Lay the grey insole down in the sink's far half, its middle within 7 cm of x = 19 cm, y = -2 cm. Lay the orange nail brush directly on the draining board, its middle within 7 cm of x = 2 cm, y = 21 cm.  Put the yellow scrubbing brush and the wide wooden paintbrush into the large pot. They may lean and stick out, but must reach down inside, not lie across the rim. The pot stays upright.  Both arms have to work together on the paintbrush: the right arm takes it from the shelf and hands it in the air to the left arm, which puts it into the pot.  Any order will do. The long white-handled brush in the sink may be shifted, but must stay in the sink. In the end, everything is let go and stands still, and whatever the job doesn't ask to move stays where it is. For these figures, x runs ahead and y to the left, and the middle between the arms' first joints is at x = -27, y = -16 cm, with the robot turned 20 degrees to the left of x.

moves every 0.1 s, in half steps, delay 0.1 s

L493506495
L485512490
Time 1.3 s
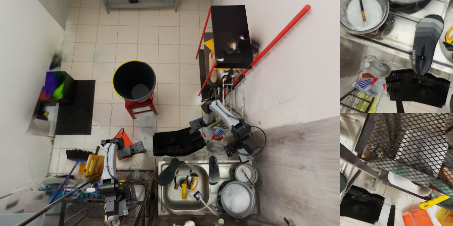C577 R441771183519589458407502462098 L603772249514589456406498465098

L466530474
L448540459
L425552439494496499500
L416556428490492496500
L408562416488488496500
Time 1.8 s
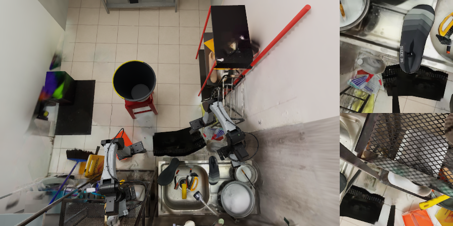C577 R441771183519589458407502462098 L590784241509592461404498472098

L409564408486484496500
L411570400486482496500
L412582393488484498500
L414594395490486498500
L417596399490490500500
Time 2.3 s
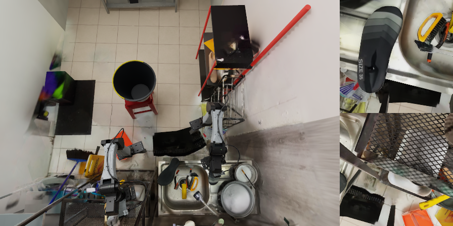C577 R441771183519589458407502462098 L568802225511591461404500473098

L420606408488494500495
L423614415486498500495
L424624421484504497488
L424626419484508497490
L424618407485512493485
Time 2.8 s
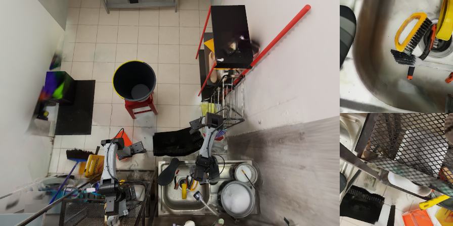C577 R441771183519589458407502462098 L552827212511591460403502477085

L424610394485514492490
L423580384489516490486
L422546370489518490491
L425508372493518495491
L432498392500516498495
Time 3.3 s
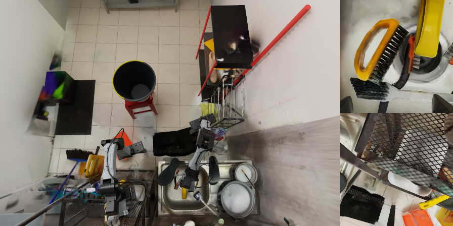C577 R441771183519589458407502462098 L537846192510590457401505487065

L453506438511514496495
L469520477519512495500
L482530511521510495500
L486528522519510497500
L489522520515508496500
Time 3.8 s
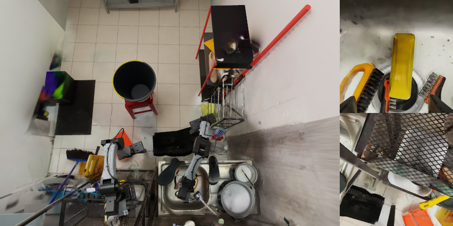C577 R441771183519589458407502462098 L532845181509590458401505490061

L488516514511508498500
L488516512510506500500
L486516510508506499500
L489514508506506499500
L493510507504504499500
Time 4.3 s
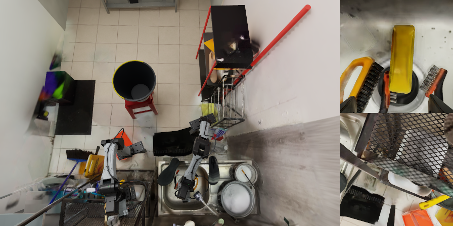C577 R441771183519589458407502462098 L531847182509592461400507493061

L495504503
hold
hold
hold
hold
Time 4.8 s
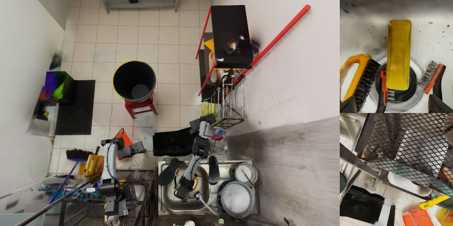C577 R441771183519589458407502462098 L531848183509592462400507494061

hold
L501508494
L500516488
L496540475500502498500
L494558465
L496574461500504500500
L500578462497506504500
L502564460495504503500
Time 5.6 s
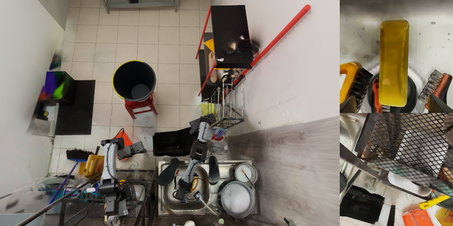C577 R441771183519589458407502462098 L529861179510593465400509497061

L503546456491502505500
L505524454489500504500
L511514459489498504500
L514510466489498504500
L515510470491496505500
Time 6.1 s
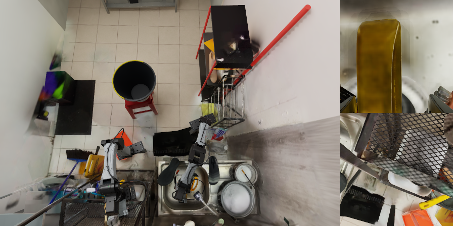C577 R441771183519589458407502462098 L528869176508593465400508499061

L514506476493496503500
L514504478493496503500
L511498480493496503495
L513496482493496503495
L513496482493496503491
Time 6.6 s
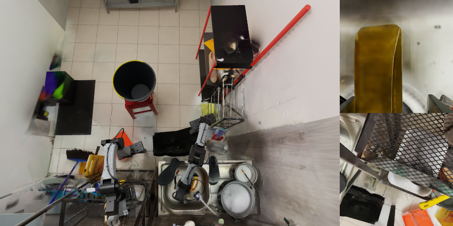C577 R441771183519589458407502462098 L528870175508593464400508499057

L513498482493496503491
L511498484493498503491
L508498489496498501491
L503500496498500500491
L500502502500500500491
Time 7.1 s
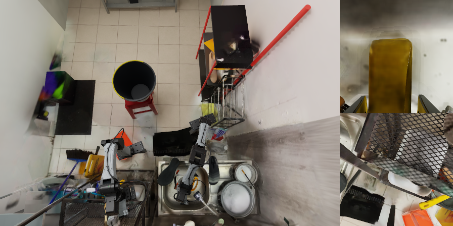C577 R441771183519589458407502462098 L530869172507592461400506497040

L497504504502502500491
L499504506502502498491
L499504506502502500491
L499504506502500500495
L499504506502500500495
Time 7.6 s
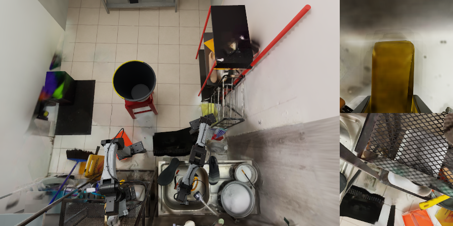C577 R441771183519589458407502462098 L530869172507592461400507497034

L499504506502500500495
L499504506502500500506
L499504506
L499504506
L499500506
L499496506
L499484506
L501472508
L500442514501498496500
L498410522499494494500
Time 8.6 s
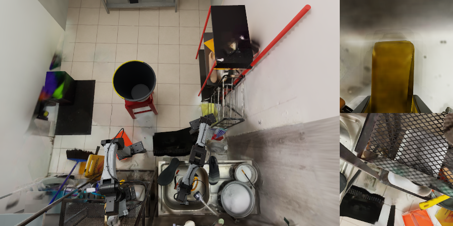C577 R441771183519589458407502462098 L530869172507592461400507497034

L504380537494490489500
L506352548486484486500
L519354558477482490506
L535366560473482494500
L500500500500500500506
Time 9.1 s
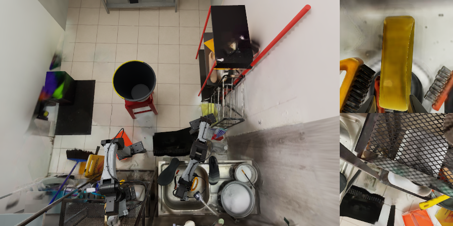C577 R441771183519589458407502462098 L532856186513592463401512495027

L500500500500500500506
L494508489
L508496524505500497506
L503472505
L501464494494500499506
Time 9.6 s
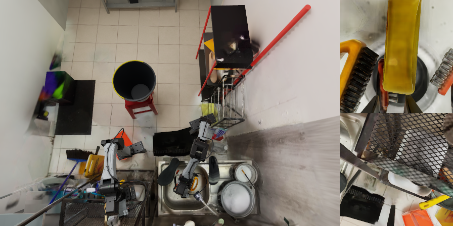C577 R441771183519589458407502462098 L532861187513593465401512495021

L501464494494500499506
L501464494
L501464494494498499506
L503466494
L503468494496498499506
